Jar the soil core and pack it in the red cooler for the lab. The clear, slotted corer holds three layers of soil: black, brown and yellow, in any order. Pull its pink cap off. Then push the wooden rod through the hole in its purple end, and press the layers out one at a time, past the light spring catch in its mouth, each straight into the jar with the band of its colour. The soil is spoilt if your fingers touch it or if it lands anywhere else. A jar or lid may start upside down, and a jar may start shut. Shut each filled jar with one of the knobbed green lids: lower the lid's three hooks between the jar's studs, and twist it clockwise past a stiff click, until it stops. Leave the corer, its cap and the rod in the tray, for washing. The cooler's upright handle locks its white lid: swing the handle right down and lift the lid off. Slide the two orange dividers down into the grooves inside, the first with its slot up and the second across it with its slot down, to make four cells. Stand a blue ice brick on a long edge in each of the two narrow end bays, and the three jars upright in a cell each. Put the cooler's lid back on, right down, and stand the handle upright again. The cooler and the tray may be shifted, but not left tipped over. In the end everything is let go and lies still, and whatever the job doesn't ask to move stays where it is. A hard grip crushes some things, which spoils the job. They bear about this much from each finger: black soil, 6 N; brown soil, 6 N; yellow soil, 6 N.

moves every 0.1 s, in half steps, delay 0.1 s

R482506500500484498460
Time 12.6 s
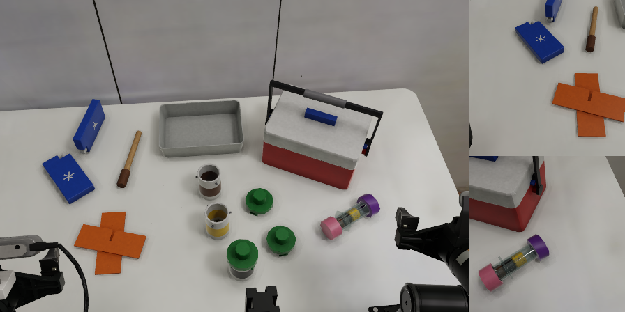C555 R580672339500555584600505496100 L419670321488553584599501513100

R466510501500468496460
R454516502499456492467
R447518503499452492487
R447518505495452491500
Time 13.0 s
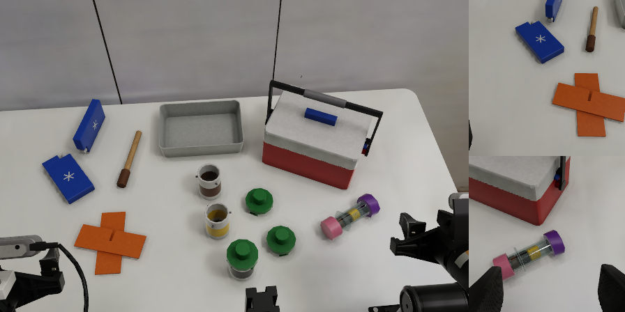C555 R574674339485556581599502516053 L419670321488553584599501513100

R447516505493452491500
R445518507487452489500
R445518507485454487500
R445520507483456484500
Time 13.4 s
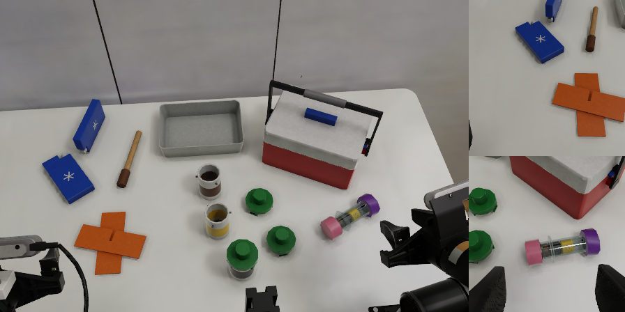C555 R565677339467563571590499543053 L419670321488553584599501513100

R445520505483458484500
R443518505482458482500
R441514505484458482500
R439512506484458482500
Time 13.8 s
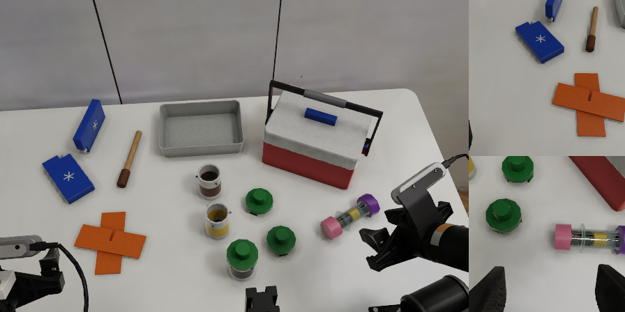C555 R557682339459575553577498563053 L419670321488553584599501513100

R437514506484460480500
R437516510486462481500
R435518510486462481500
R427520509488460481500
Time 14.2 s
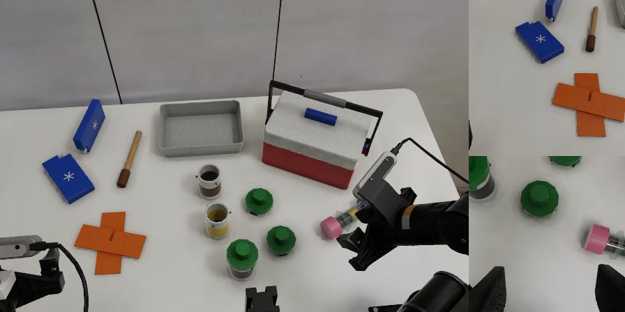C555 R547685339458584534560498580053 L419670321488553584599501513100

R419522506488458481500
R415524506490458483500
R413526506491458485500
R431518506495468491500
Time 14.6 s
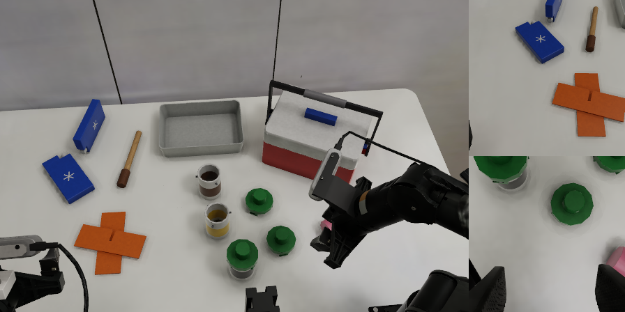C555 R536689339462591519542498591053 L419670321488553584599501513100

R431520506499470494500
R425524505497470494500
R423522505498468496500
R429520505500472498500
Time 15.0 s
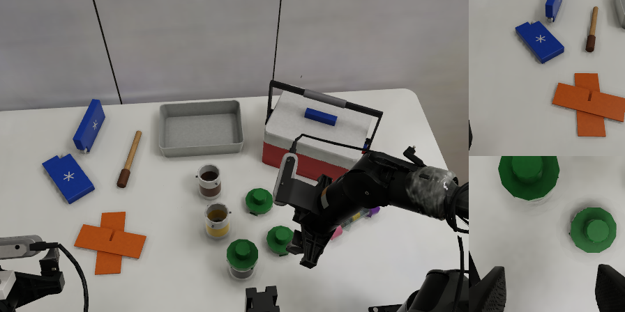C555 R525693340466593509525500597053 L419670321488553584599501513100

R439518504500478498500
R449514503502482500500
R459512504502486500500
R466510503502488500500
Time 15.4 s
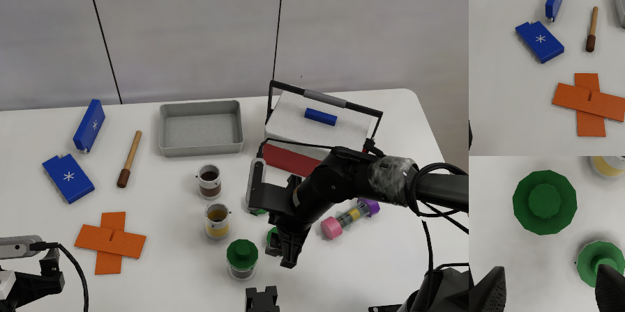C555 R515696340466594504512500599053 L419670321488553584599501513100

R470508503500490500500
R474506504500492500500
R476506502500492502500
R476506502500492502500
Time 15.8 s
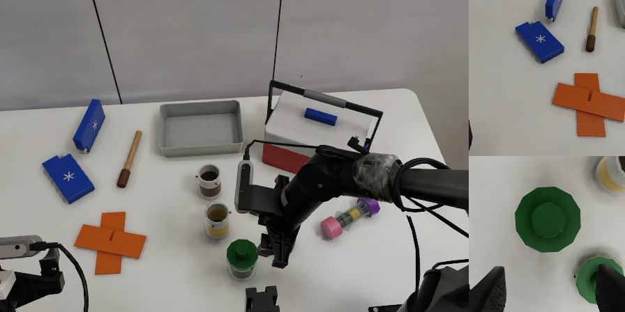C555 R512697341467594502507500600053 L419670321488553584599501513100

R476508502502492502500
R480506502
R486504503
R492502503
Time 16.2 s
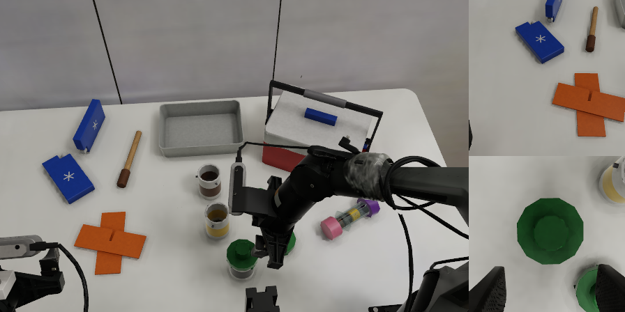C555 R510698341466594502505500600053 L419670321488553584599501513100

R492500503
R492502501
R494502501
R496502502
